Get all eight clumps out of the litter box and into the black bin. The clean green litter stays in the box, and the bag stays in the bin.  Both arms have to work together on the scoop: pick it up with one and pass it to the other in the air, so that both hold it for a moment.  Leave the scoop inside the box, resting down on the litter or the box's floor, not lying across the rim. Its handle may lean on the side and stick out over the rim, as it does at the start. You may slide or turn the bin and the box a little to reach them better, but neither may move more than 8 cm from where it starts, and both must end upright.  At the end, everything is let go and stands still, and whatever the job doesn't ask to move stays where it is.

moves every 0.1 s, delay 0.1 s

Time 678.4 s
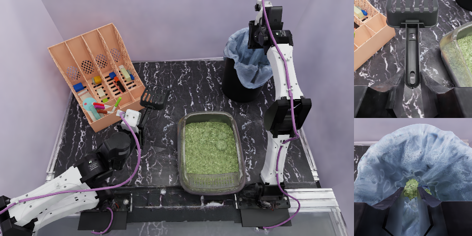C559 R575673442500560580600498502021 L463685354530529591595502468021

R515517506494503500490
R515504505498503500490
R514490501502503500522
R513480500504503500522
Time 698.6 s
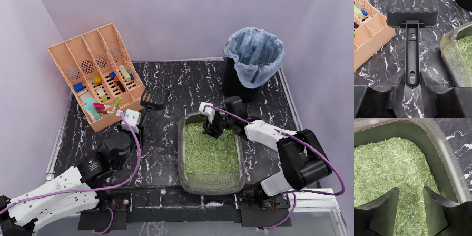C559 R524722370426559534533487594040 L463685354530529591595502468021

R501533494489501495500
R503534494489501495500
R504524496492502496500
R504517498494502497500
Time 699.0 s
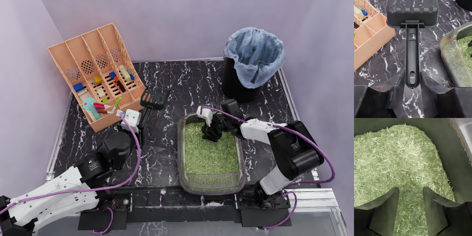C559 R524731368429565527531496595040 L463685354530529591595502468021

R503508500497502498500
R502504501
R502501502
R502501502
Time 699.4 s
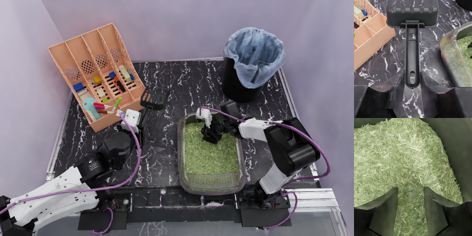C559 R524734367430567525532498595040 L463685354530529591595502468021

R502501502
R502501502
R502501502
R502501501
R502501501
R502501501
R502501501
R502501501
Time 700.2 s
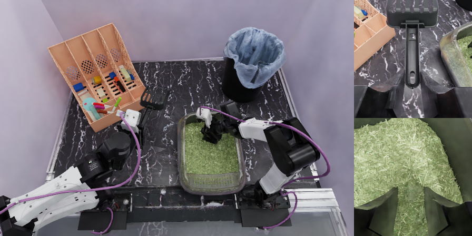C559 R524734367430567525532499595040 L463685354530529591595502468021

hold
R501501501500500499460
R501501501500500499460
R501500499499500499472
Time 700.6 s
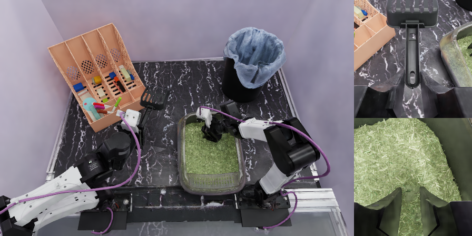C559 R524734367430567526533498594028 L463685354530529591595502468021

R501500499499500500473
R500500499499500500473
hold
hold
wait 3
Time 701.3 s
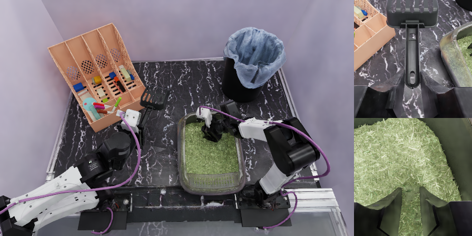C559 R524734367431567525533498594028 L463685354530529591595502468021

R500494501502500501490
R499488502504500502490
R497473505508500504490
R496458508513499506490
R495432509514499506490
R494412510513499506490
R497402511510501505490
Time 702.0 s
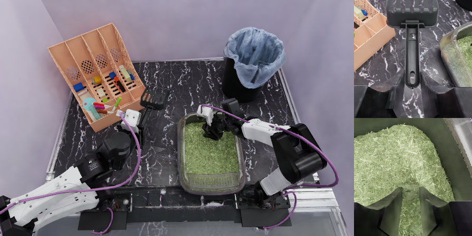C559 R524722368429564530533493594028 L463685354530529591595502468021

R501401511508504505490
R514412515505514505490
R525422522502524506490
R536425534502534508490
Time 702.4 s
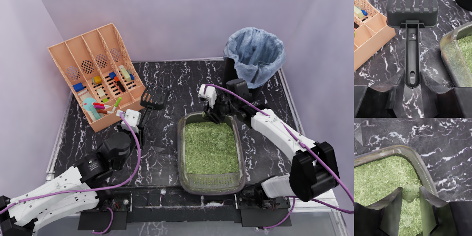C559 R523696373428557539539486591028 L463685354530529591595502468021

R540422542504540510490
R541417546506543512490
R542414548508545513490
R544418551508544513490
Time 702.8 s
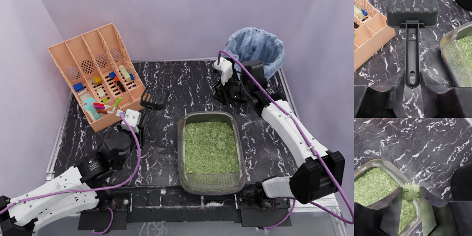C559 R535671387446551567573489567028 L463685354530529591595502468021

R546426554507544512490
R551443558504541510490
R554453559503538509490
R558467562503533506490
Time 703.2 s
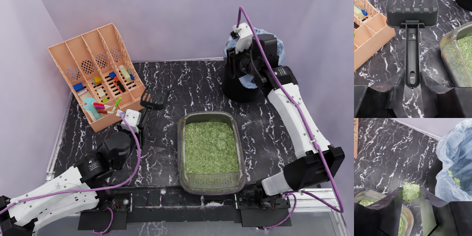C559 R547653404471544585594495534028 L463685354530529591595502468021

R560477563503529505490
R561489566502523503490
R561496567502519501490
R553508561500514500490
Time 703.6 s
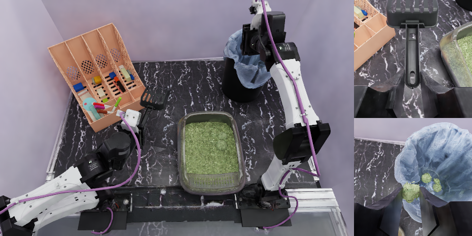C559 R563651422491546589599498511028 L463685354530529591595502468021

R544518552497511500490
R529533537493507500490
R518542528490504500490
R511544518489502500490
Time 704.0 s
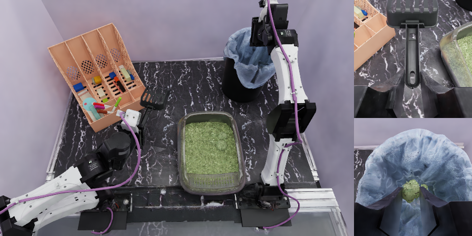C559 R576665439501556583600498500028 L463685354530529591595502468021

R508539515490501499490
R508526511494501499490
R507515510497501499490
R507500507501501499517
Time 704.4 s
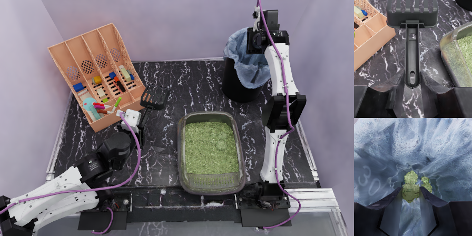C559 R576680442501567574600498500028 L463685354530529591595502468021

R507489507504501499517
R507484506506501499516
R507483506507501499500
R507485507507501499500
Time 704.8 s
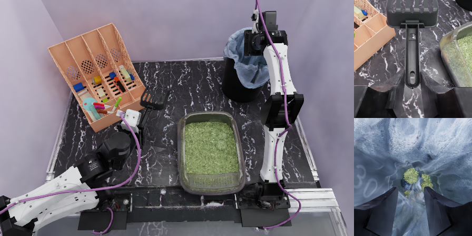C559 R577683442501570572600498500044 L463685354530529591595502468021

R507485507507501499500
R506485507506501499500
R504486506506500499500
R501488504504500500500
